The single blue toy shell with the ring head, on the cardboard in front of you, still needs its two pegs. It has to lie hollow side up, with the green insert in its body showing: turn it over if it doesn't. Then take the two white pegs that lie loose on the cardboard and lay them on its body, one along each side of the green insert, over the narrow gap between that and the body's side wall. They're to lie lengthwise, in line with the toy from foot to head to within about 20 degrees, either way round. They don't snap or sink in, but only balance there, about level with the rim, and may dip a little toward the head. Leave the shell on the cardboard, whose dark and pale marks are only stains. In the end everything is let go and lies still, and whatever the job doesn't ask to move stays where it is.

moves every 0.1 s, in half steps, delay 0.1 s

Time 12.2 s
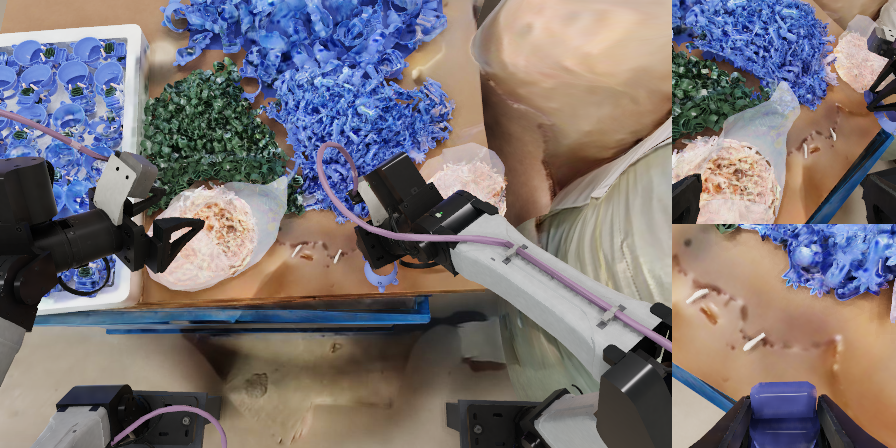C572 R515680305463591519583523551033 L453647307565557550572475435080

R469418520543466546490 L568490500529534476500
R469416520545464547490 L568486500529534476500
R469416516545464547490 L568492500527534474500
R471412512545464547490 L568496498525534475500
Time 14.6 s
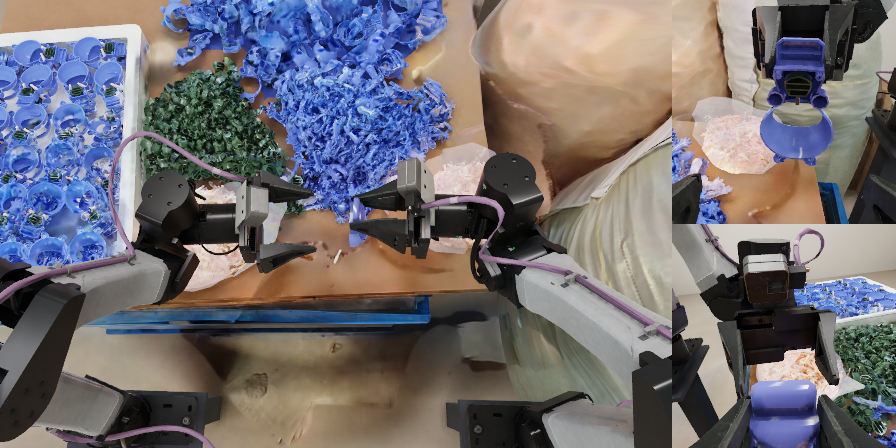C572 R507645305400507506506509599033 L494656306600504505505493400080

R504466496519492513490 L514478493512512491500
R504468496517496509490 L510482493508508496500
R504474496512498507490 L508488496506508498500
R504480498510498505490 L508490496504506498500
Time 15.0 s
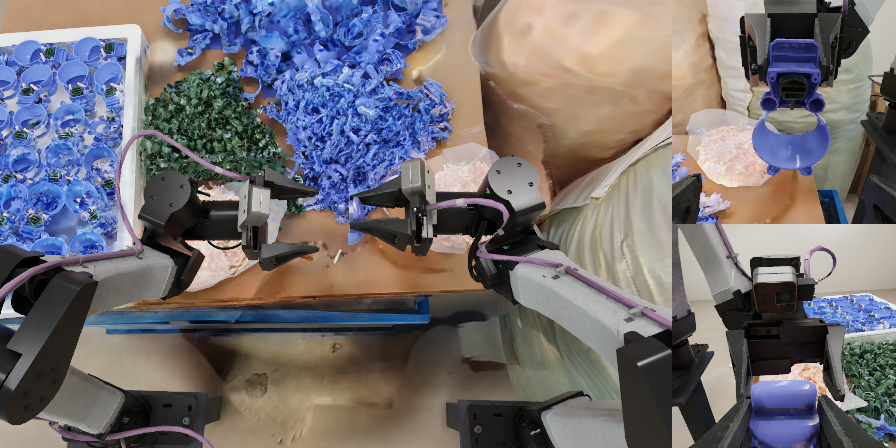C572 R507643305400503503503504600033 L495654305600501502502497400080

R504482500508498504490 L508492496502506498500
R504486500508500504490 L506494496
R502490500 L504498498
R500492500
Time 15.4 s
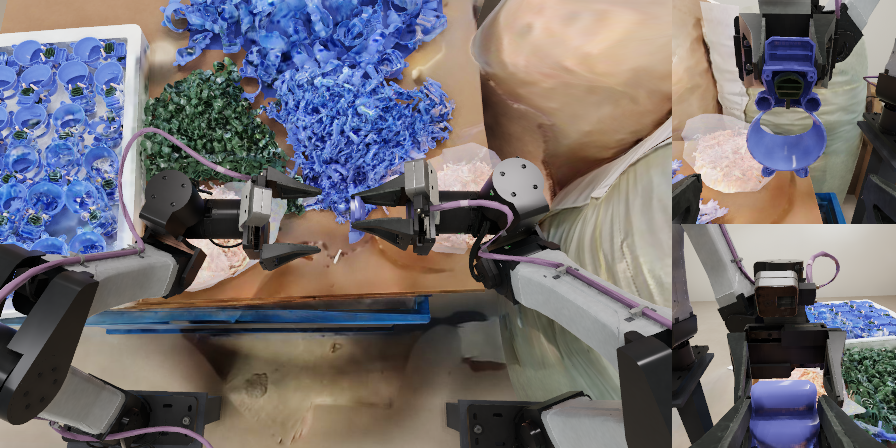C572 R507641305400501502503501600033 L496653305600500500500498400080

R500496500
hold
hold
hold
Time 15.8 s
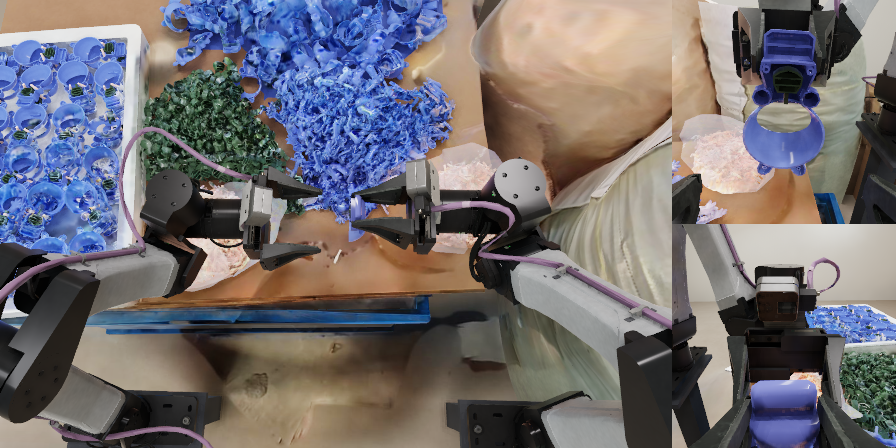C572 R507641305400501503503500600033 L496653305600500500500498400080

L520500499506498496500
L538502498510496491500
L538502500509494489500
L532494506509490489500
L525484513510488491500
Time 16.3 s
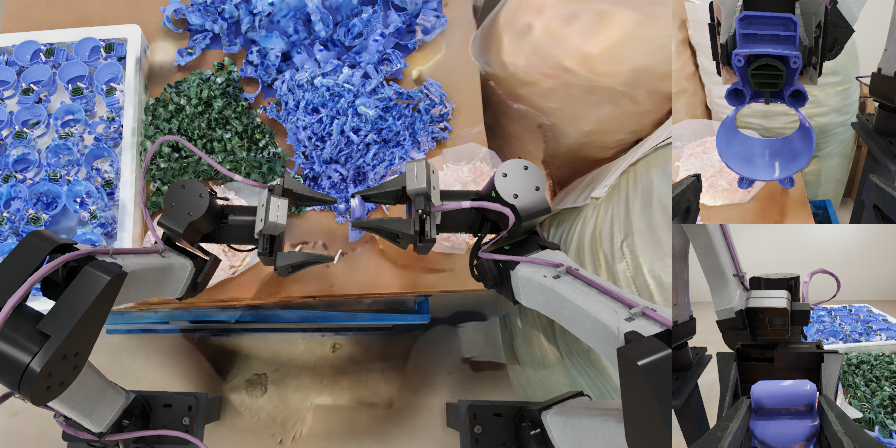C572 R507641304400501503503500600033 L502655302600497497497500400080

L525484515508490492500
L519490513506490496500
L515496513502492498500
L513498513500492498500
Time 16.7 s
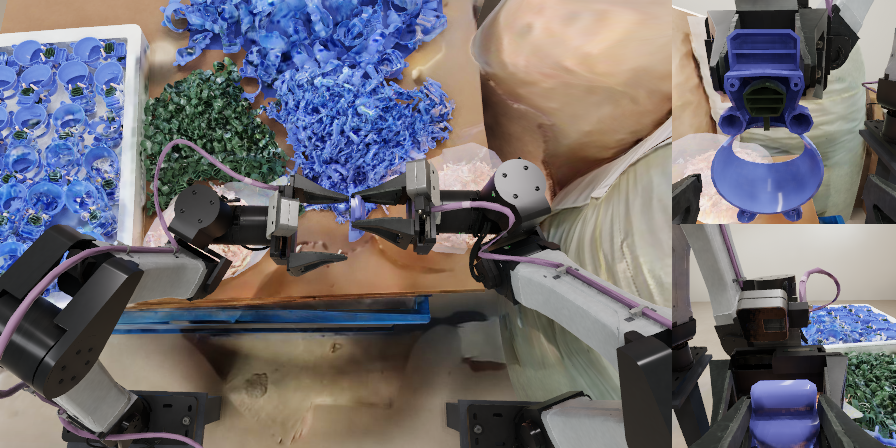C572 R507641304400501503503500600033 L506654302600495498498503400080

L517498513500492498500
L519500511500492500500
L517500509500492500500
L509500512500492500500
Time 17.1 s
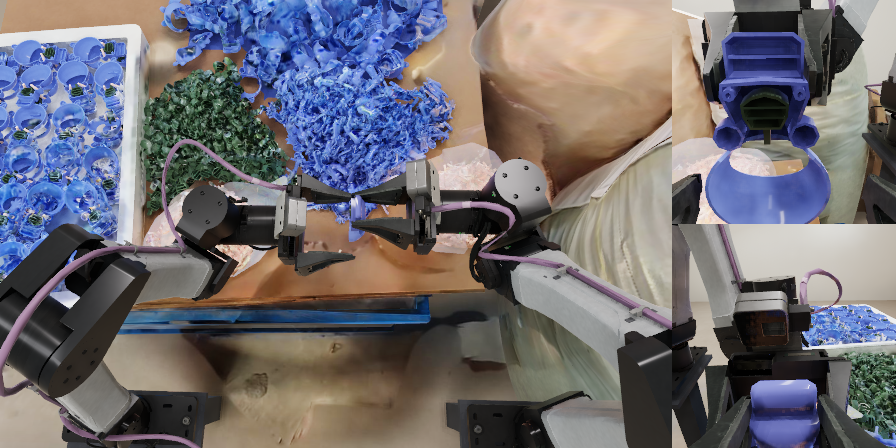C572 R507641304400501503503500600033 L509653302600494498498504400080

L503504514498492502500
L501506512498492502500
L499506512498494502500
L499504510498494502500
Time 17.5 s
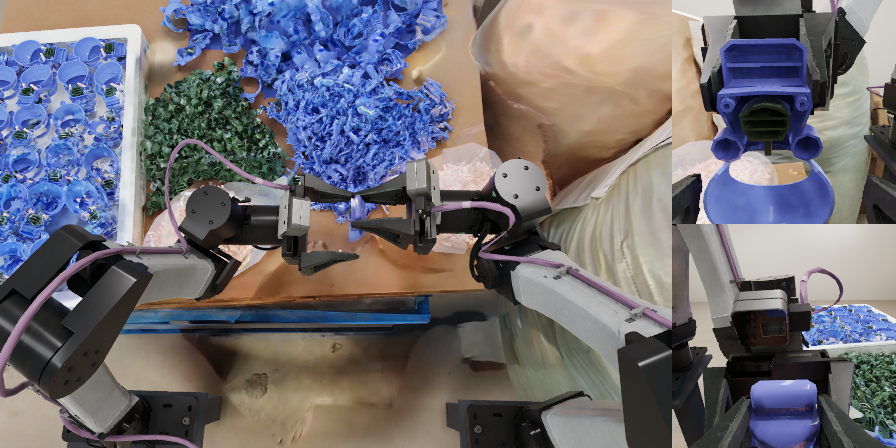C572 R507641304400501503503501600033 L509653302600494499499504400080

L499504510498494502500
L499504510
L498502506
L498500504
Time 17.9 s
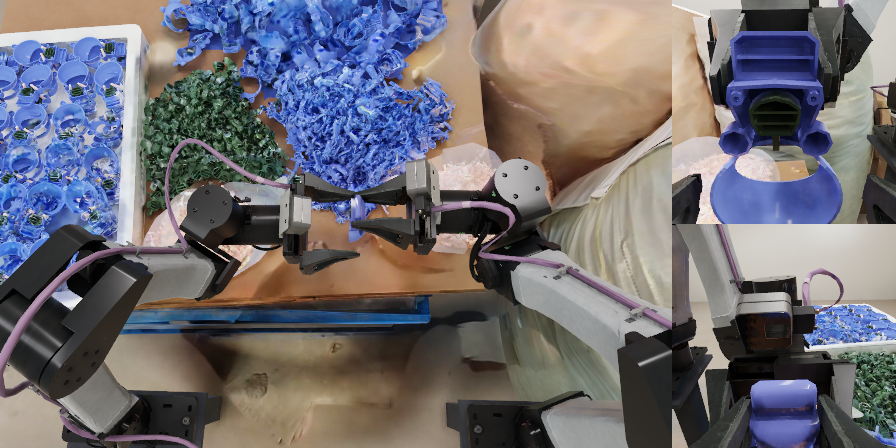C572 R507641304400501503503501600033 L509654304600495501501502400080

hold
hold
hold
hold
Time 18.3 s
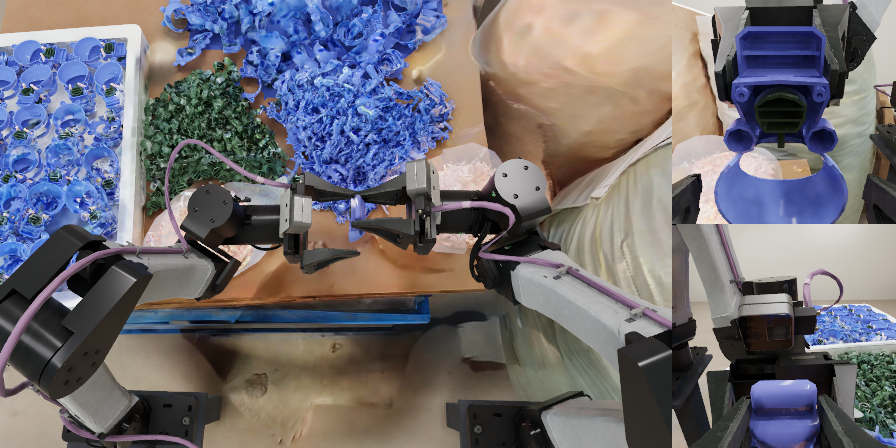C572 R507641304400501503503501600033 L509654304600495501502503400080

L500498498502500500466
L500498498502500500466
L500498498500500500482
L500498498500500500491
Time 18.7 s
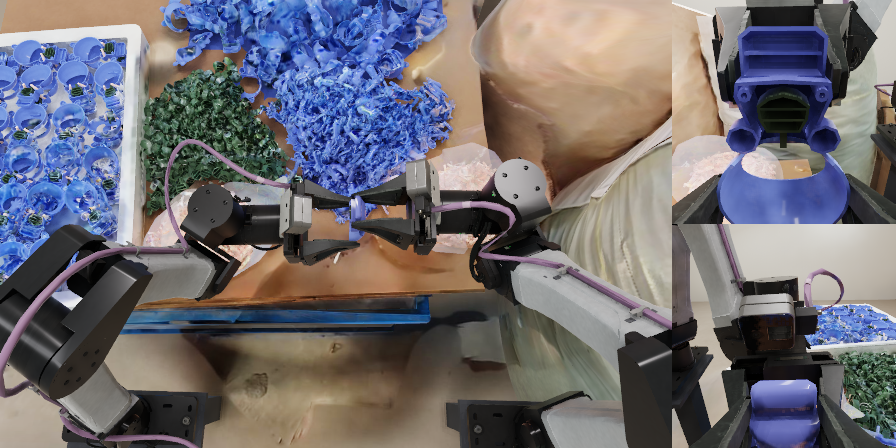C572 R507641304400501502502501600033 L509654304600495502502503400056

L500498498500502500491
L500498500500500500491
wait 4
R500500500500500500523
R500500500500500500523
R500500500500500500516
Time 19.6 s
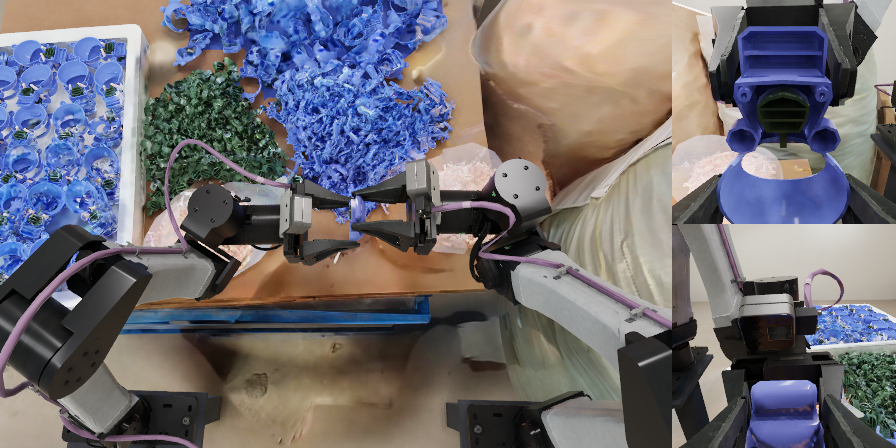C572 R507641304400501502502501600055 L509654304600495502502502400056

L500496498
L500494498
L498494500
R530500500 L498496500
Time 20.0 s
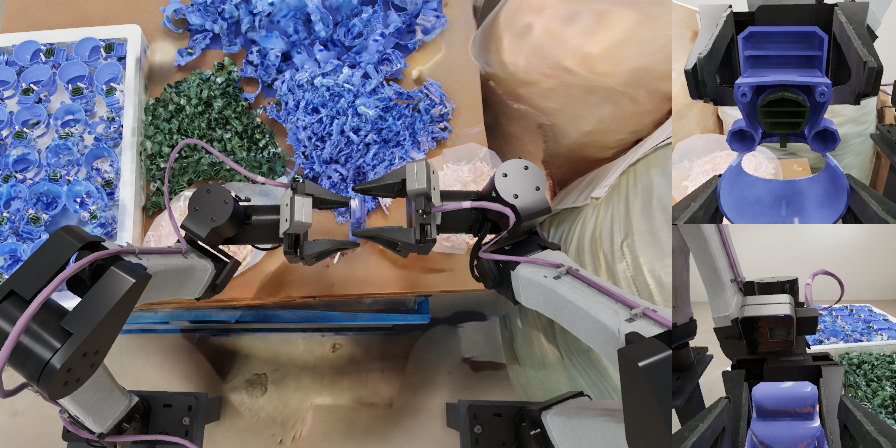C572 R507641304400501502502501600055 L509654304600495502502503400056

R560500498
R586500499
R574496496492508492500 L504508498493494510490
R554496491485516485500 L508516498485486523490
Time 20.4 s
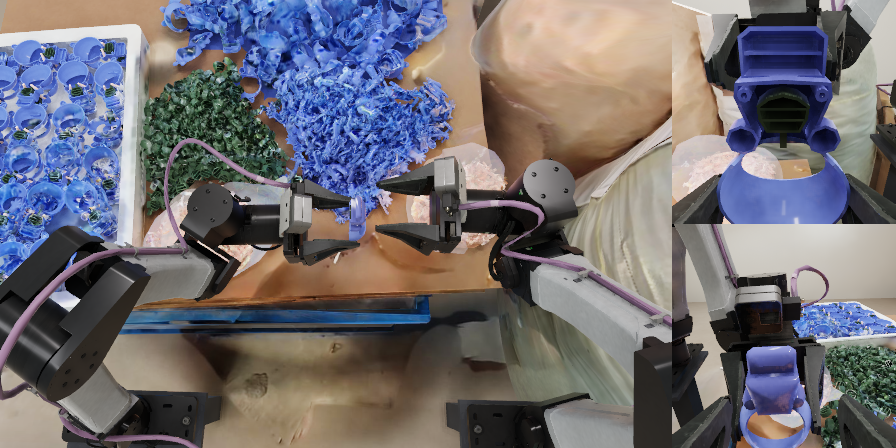C572 R519641306400501508508502600055 L509654304600496502502502400056

R547498487479526479500 L514530495478480535490
R554510495473532476500 L518550495471476544490
R563522508464540474500 L518578499465474550490
R565524512462542474500 L516588503461472552490
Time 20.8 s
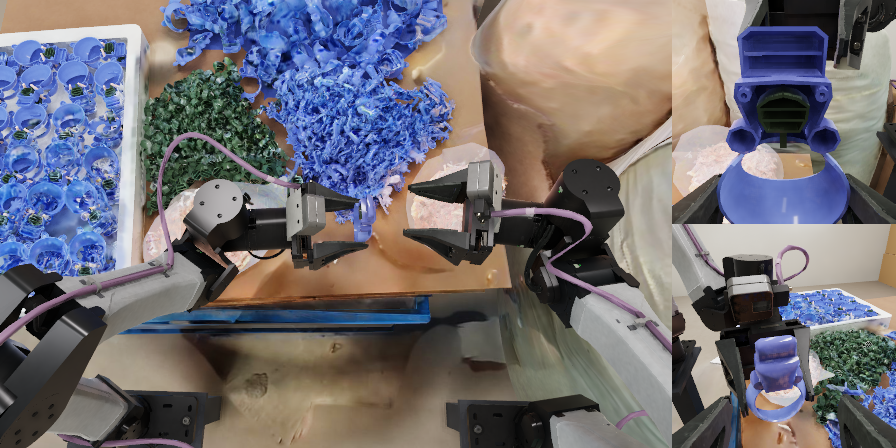C572 R527637304403511522523507597055 L512653302599510511511496401056

R565520508462540474500 L514582505463470552490
R566514506464540472500 L512570505467470552490
R566512504466540472500 L512562503469472550490
R568512502466540472500 L510560503469470550490
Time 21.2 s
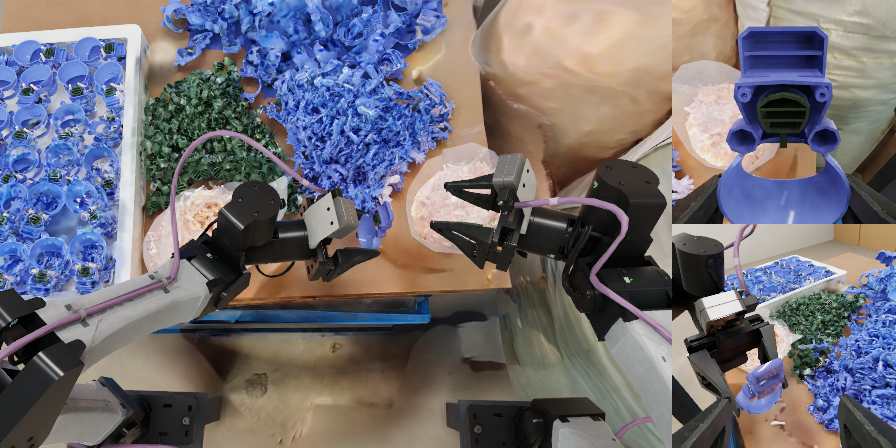C572 R537637305412527540545517588055 L516662302592535520526485405056

R568514498466540474500 L506562502469470550490
R570510498466540474500 L504564500467470550490
R570508498468540474500 L502566498467470550490
R570504498468540474500 L500574498465468550490
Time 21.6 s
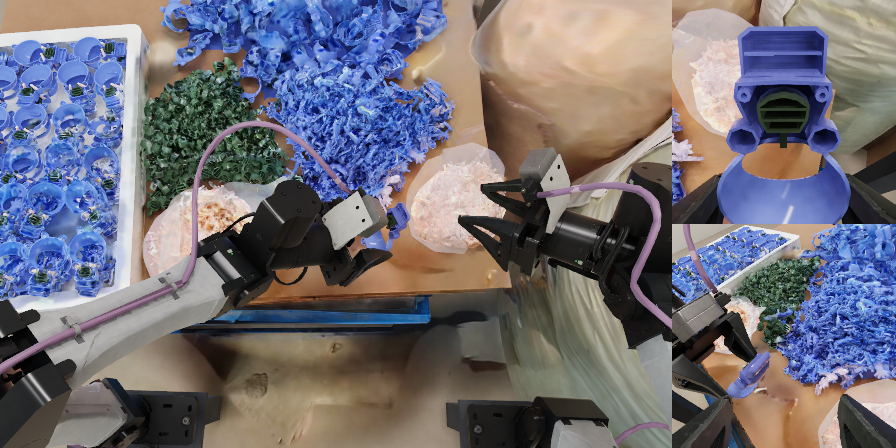C572 R547637305426543552564522573055 L520665302580555525540482410056

R572504496468540474500 L496586494463468552490
R572502496468540474500 L494588492461468554490
R572502494470542474500 L492584492463468554490
R572502494469542476500 L490580493463468554490
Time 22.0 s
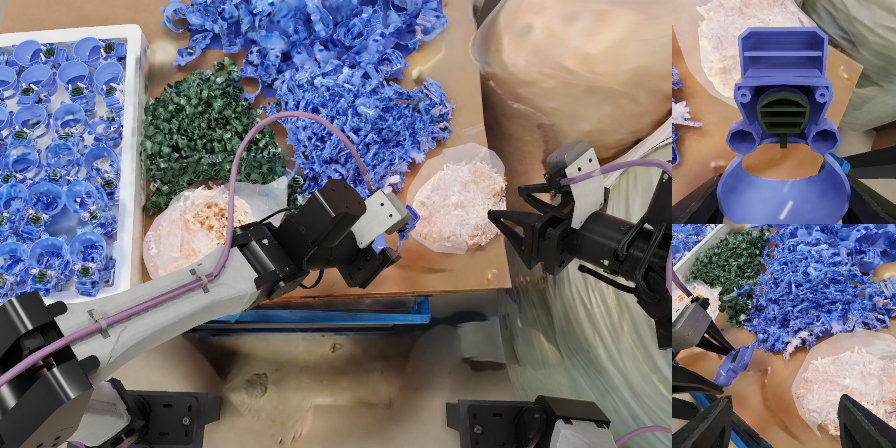C572 R558636305444559559580520556055 L523673302562574525555481419056

R574504496469544476500 L485580489463468554490
R578502497469544476500 L481582487463468554490
R578504497467544476500 L477582483463468554490
R578504497467546476500 L475580481463468556490
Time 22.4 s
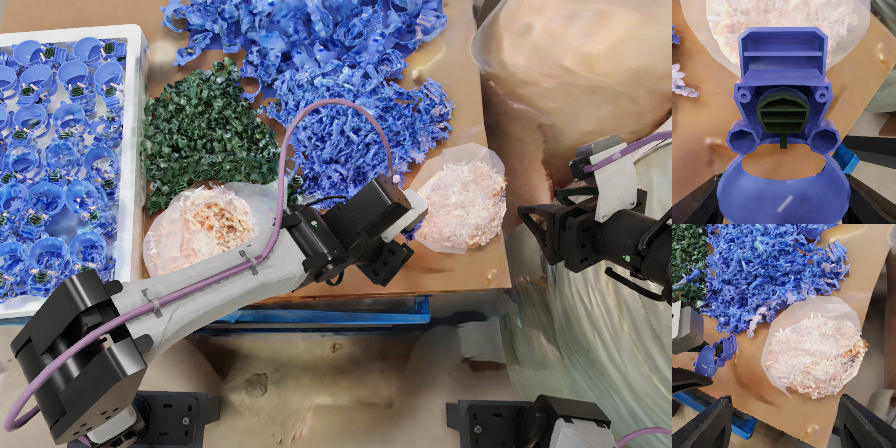C572 R568635304465572560592515536055 L525680303543588520569482430056

R578504495469546478500 L471578480465470556490
R574502494471542478500 L469574478467472554490
R558504495477534483500 L465564476473476546490
R550502495477532483500 L463564476473476546490
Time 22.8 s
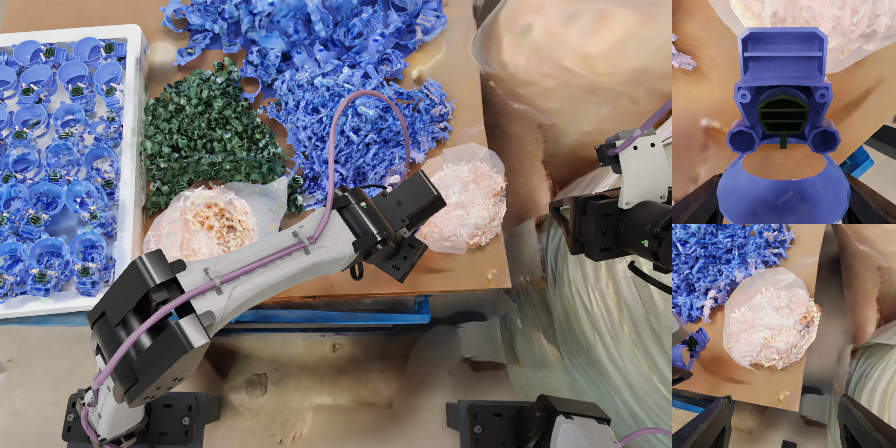C572 R579635304486583554599507514055 L526687303521597511580489441056

R544502495477534483500 L463560478473478546490
R538498500481530485500 L469556480474480542490
R526500500487520491500 L465556476476482537490
R514502499492512494500 L460552474478484535490
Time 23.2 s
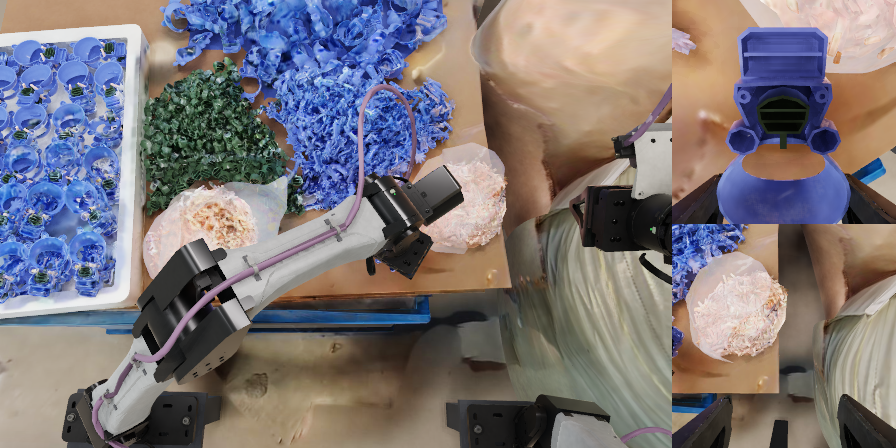C572 R584635303498587549600501501055 L526691303509599505586494449056

R506500502494506496500 L465546476482488531490
R502498506 L471546480486490527490
R500496508 L471548480489494523490
R500496508 L473546482491494519490
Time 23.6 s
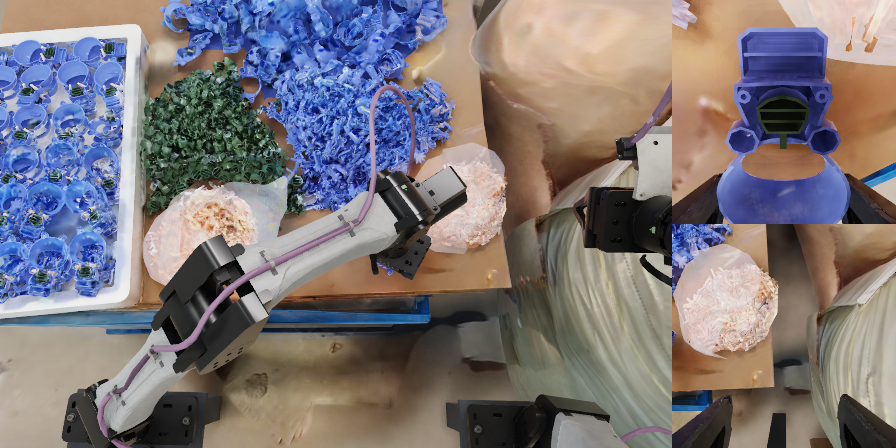C572 R584635303500588547600500499055 L525694302504600501587497451056

R500496506 L475542481491496517490
R498498504 L475540483491496517490
L475540481491496517490
L475540481491496517490
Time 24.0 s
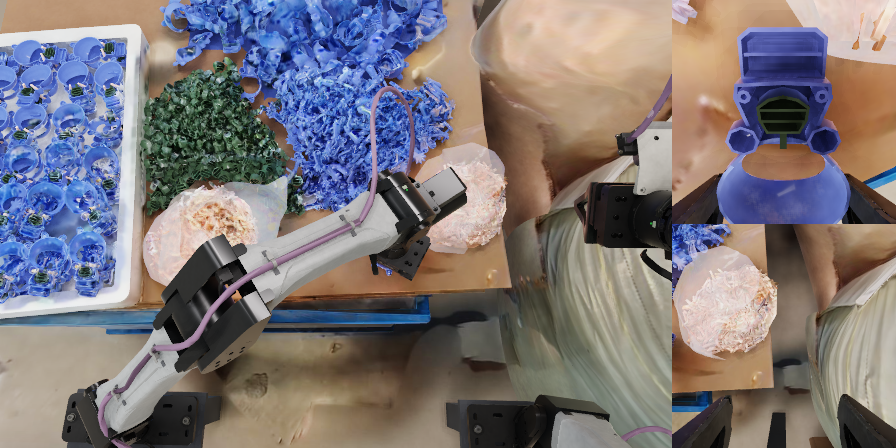C572 R584635303500588547600500499055 L525694302504600501587497452056

L475540481491496517490
L475540481491498517490
L477536483493498514490
L481524487495498512490
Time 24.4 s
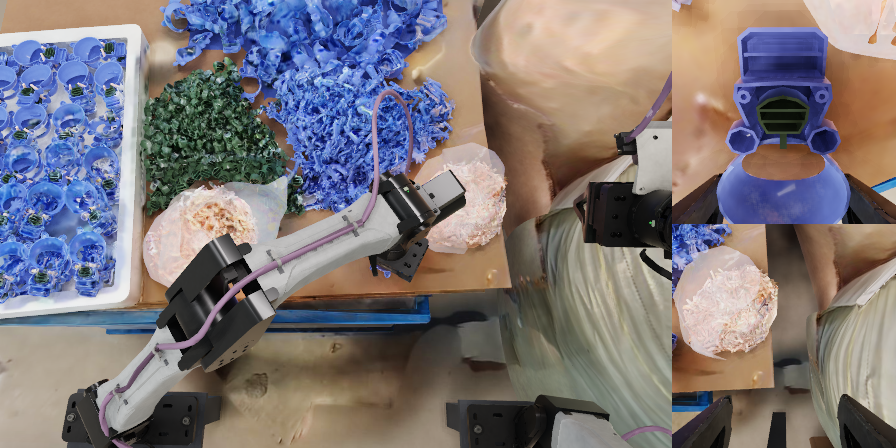C572 R584635303500588547600500499055 L523698301500600499588500453056

L488510493496500506490
L492504494
L492504494
L492504494498500504519
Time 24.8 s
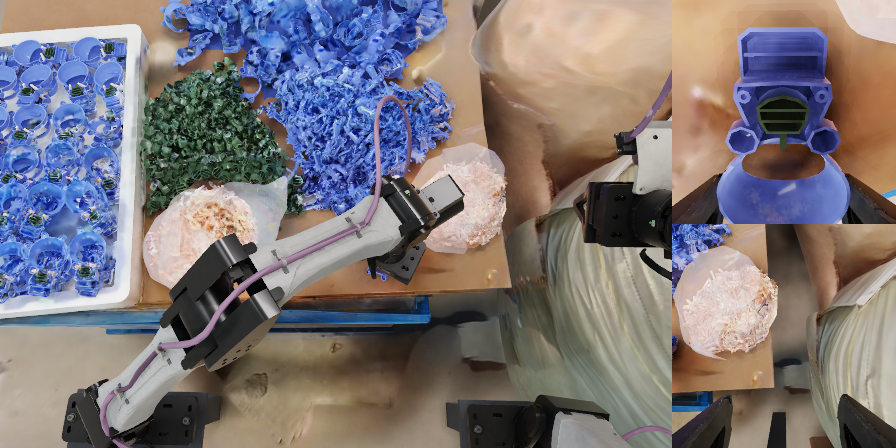C572 R584635303500588547600500499055 L523698301499600499588500453056

L492504494498500504519
L494504496498500504514
hold
L508494506
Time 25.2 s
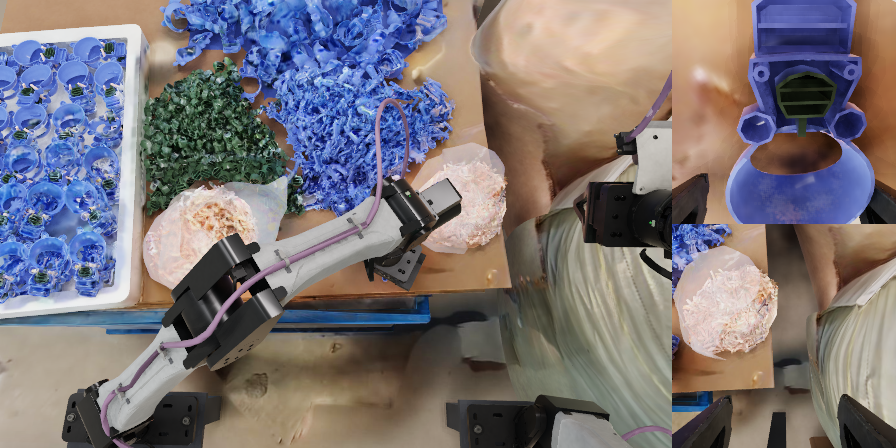C572 R584635303500588547600500499055 L520700299494600496588503453074

L512492507504500494500
L512490507504500494500
L510488507504500494500
L510474507504500494500
L508460506
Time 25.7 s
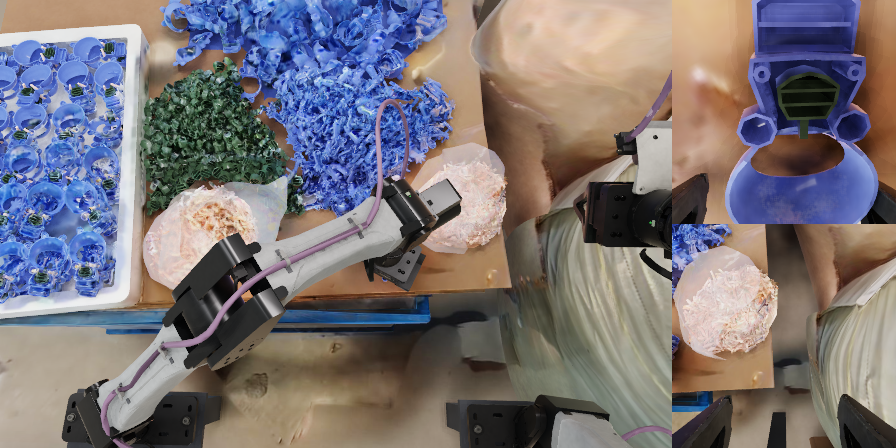C572 R584635303500588547600500499055 L520700299495600496588503453074

L504436506510498493500
L498416508513498489500
L469418510521496487500
L441424514525494482500
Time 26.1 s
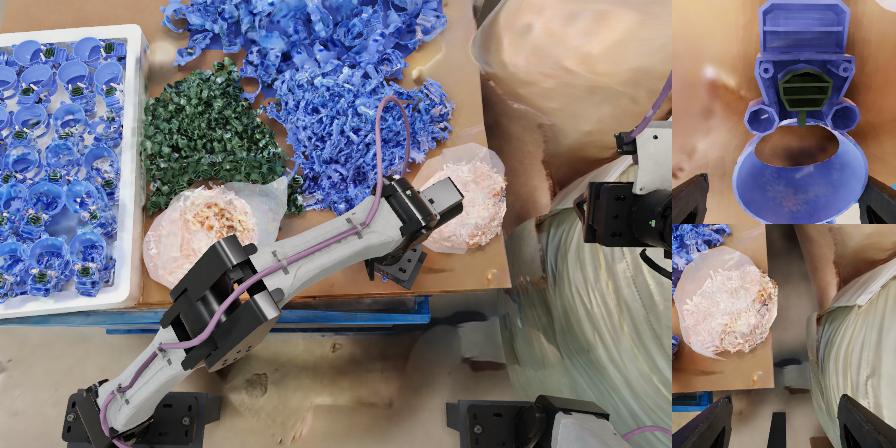C572 R584635303500588547600500499055 L517694298496600500588504453074

L441442520525494482500
L454460533529494478500
L462478542529494478500
L460484536527496480500
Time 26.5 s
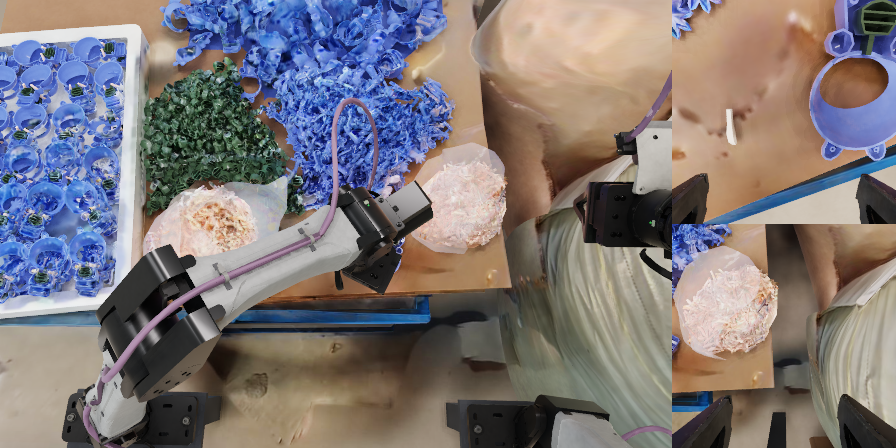C572 R584635303500588547600500499055 L507691298499600508590505456074

L472480536525498480500
L492472535521500481500
L506478530521502483500
L510488525519502485500
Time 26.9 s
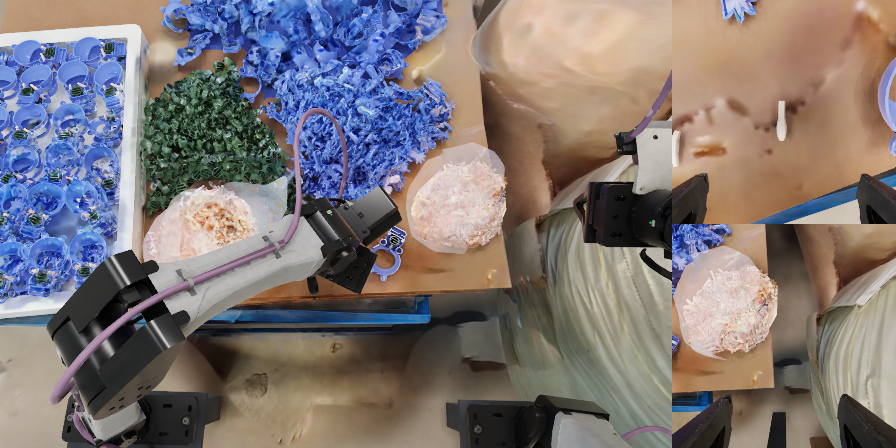C572 R584635303500588547600500499055 L501692300502599515591504459074

L505494520519500487500
L505492520517500487500
L509488521519500485500
L511486523519500483500
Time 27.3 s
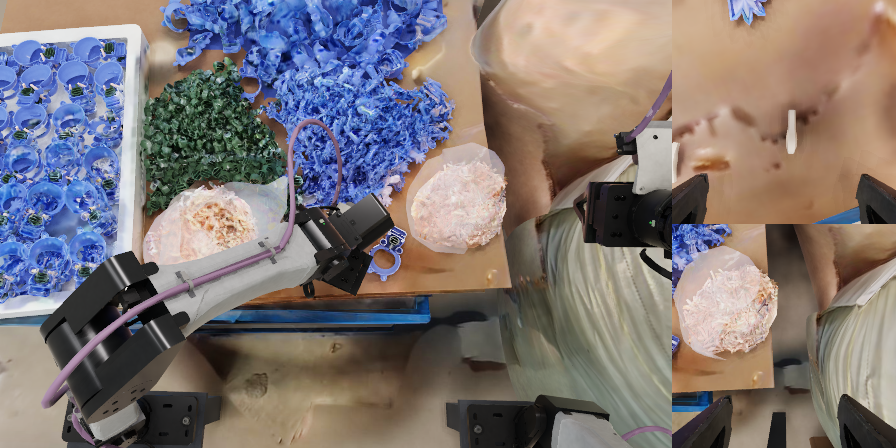C572 R584635303500588547600500499055 L500696301503598519591505459074

L511486521519500485500
L511480519515500485500
L513474519513500487500
L513470517511500487500
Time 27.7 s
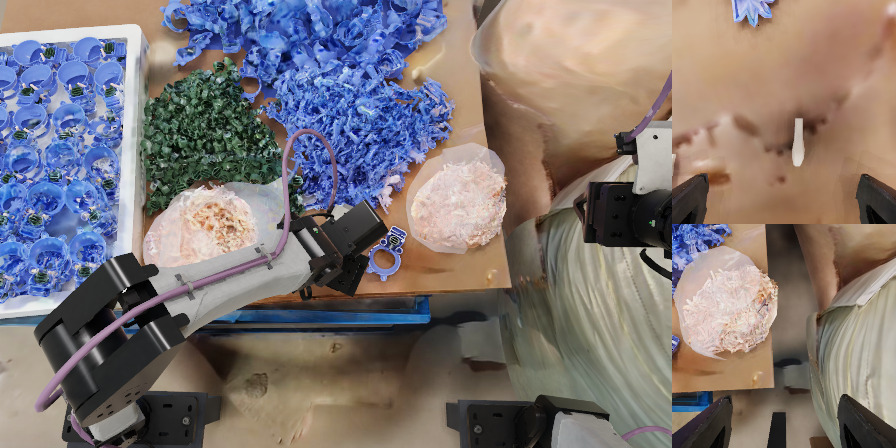C572 R584635303500588547600500499055 L500698301506597522591504459074

L513470515511500489500
L509472514510500491500
L509472512510500491500
L507476510508500494500
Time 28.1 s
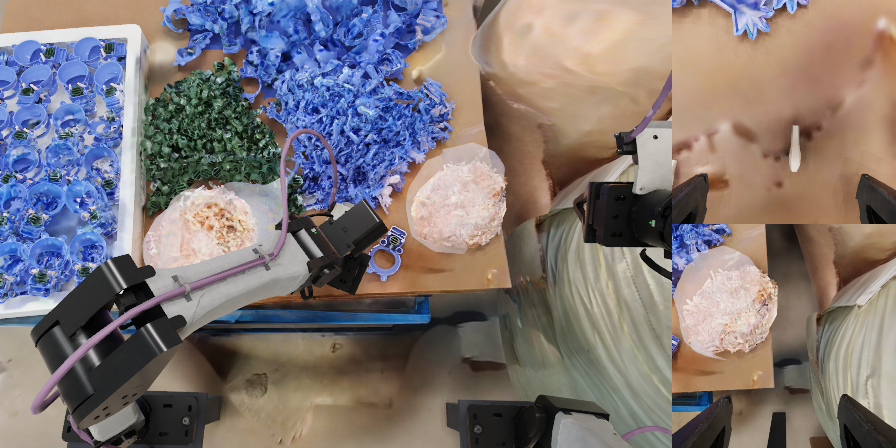C572 R584635303500588547600500499055 L501695302509596526591502460074

L504486508504500496500
L502498504
hold
hold
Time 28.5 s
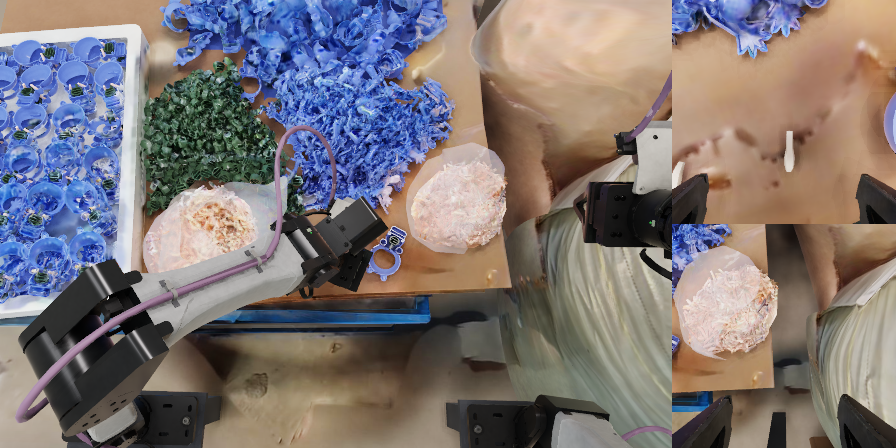C572 R584635303500588547600500499055 L501694303510596527592502460074

L506510502500502500460
L512516503500504500460
L512516505498504500472
L508524504498504502492
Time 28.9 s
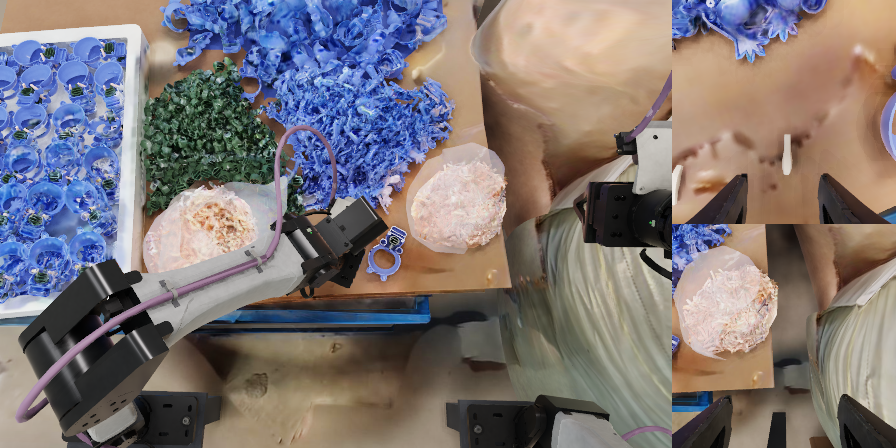C572 R584635303500588547600500499055 L502693304511595528591501460031

L506530502
L506534500
L504536500
L502536498
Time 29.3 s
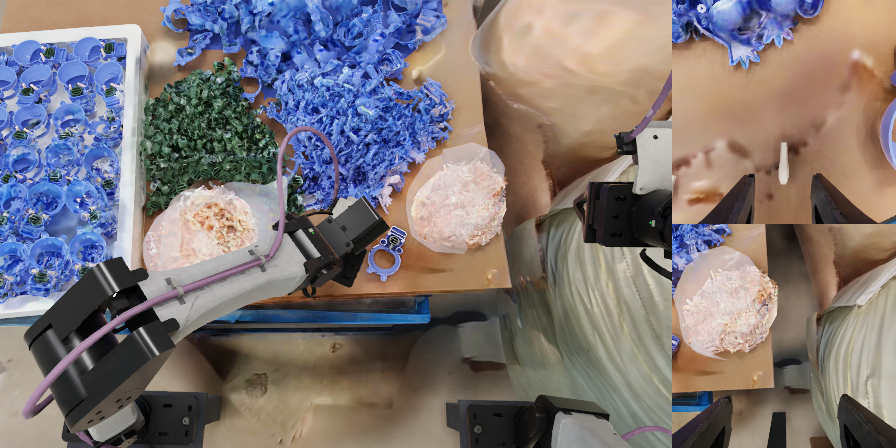C572 R584635303500588547600500499055 L503695304512595528591501459027

L498540496496502504500
L498536494496502504500
L496532494494502504500
L496526494496502504500
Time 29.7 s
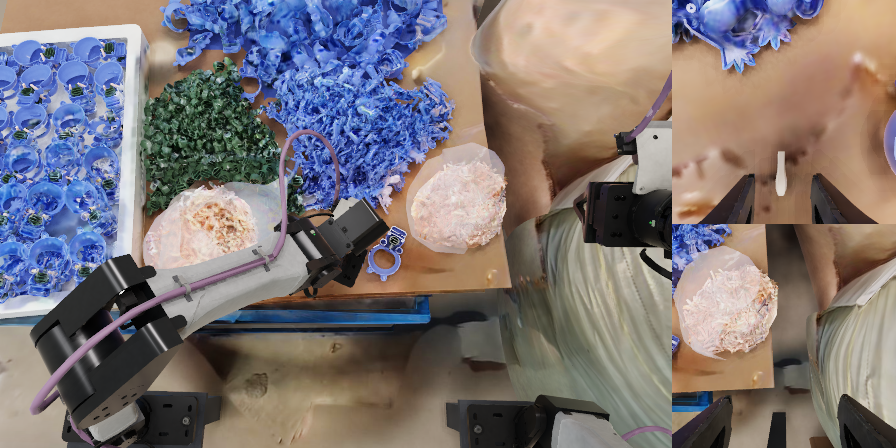C572 R584635303500588547600500499055 L503697305512595529591500459027

L496524494494502504500
L496526492494502506500
L496524492494502506500
L498520494496502504500
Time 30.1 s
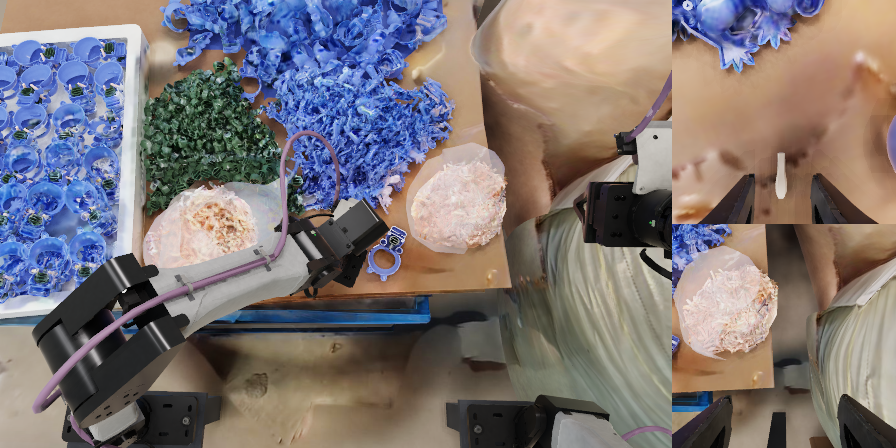C572 R584635303500588547600500499055 L503699304511595528591501459027

L500510496
L502502498
hold
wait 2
L502502498498500500478
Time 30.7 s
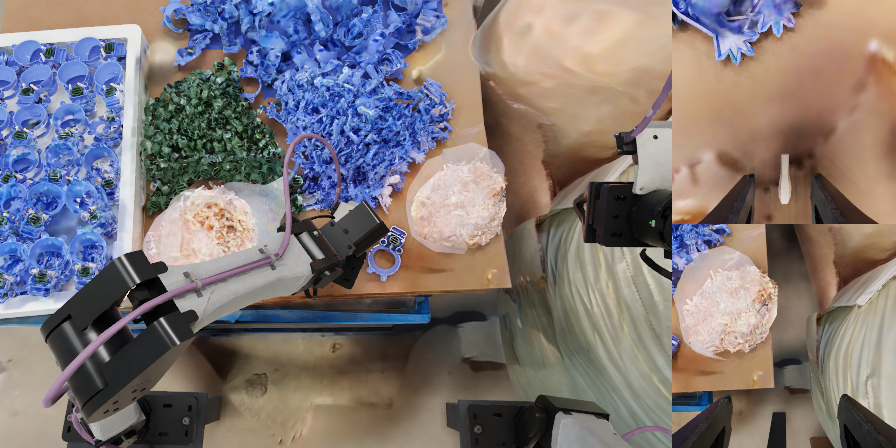C572 R584635303500588547600500499055 L503700304510596527591502459027

L502502498498500500478
L502500498500500500491
hold
hold
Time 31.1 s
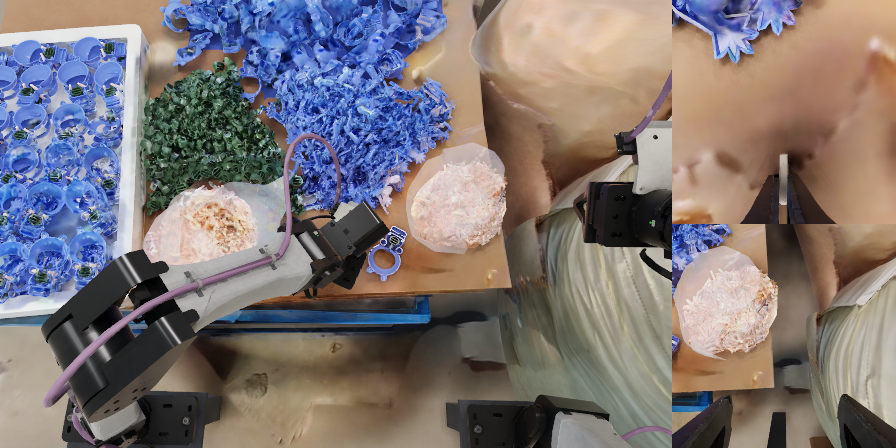C572 R584635303500588547600500499055 L503700304510596527591502458003

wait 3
L502470500500502500500
L500442502
L526428506500502500500
L555420513502504496500
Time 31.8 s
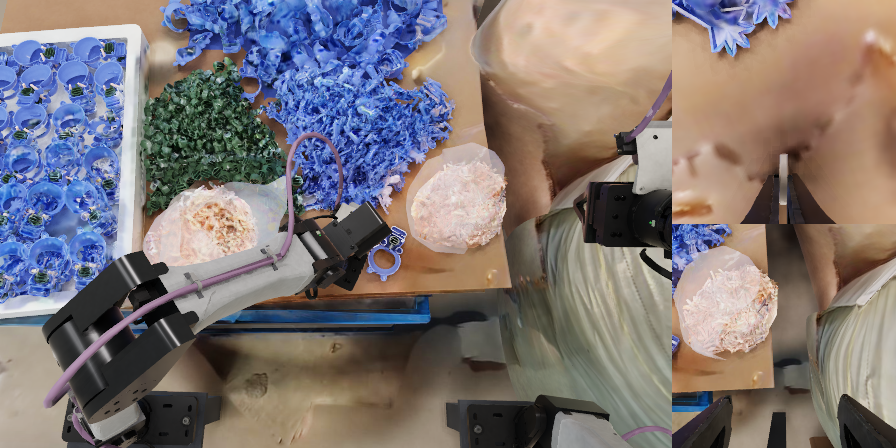C572 R584635303500588547600500499055 L503697303509596525591503458003

L567426512502504496500
L564460506
L552496499494502506500
L542512500494500508500
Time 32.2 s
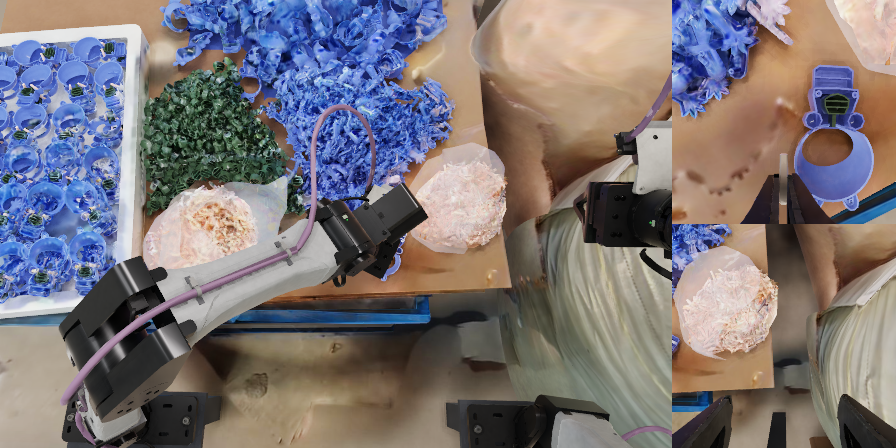C572 R584635303500588547600500499055 L518687306514595528589500454003

L536506500496498506500
L526496504
L520496507
L516502507500496502500
